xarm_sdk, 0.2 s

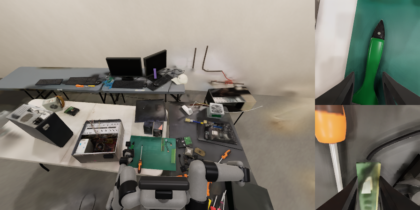R 251 -257 6, 0 -1 -100, 96 29 -1, 29. L 411 294 19, 67 2 -74, 2 -100 0, 39. Camera -115 14 1223, 68 2 -73, 1 -100 -2
right.set_servo_cartesian([251.0, -256.9, 5.8, -179.6, 0.2, 106.8])
right.set_gripper_position(271)
left.set_servo_cartesian([411.1, 294.3, 19.3, -179.6, -42.0, 1.2])
left.set_gripper_position(365)

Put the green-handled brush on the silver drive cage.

right.set_servo_cartesian([250.9, -257.0, 5.8, -179.6, 0.2, 106.8])
right.set_gripper_position(213)
left.set_servo_cartesian([412.8, 292.5, 15.7, -180.7, -42.6, 2.2])
left.set_gripper_position(361)
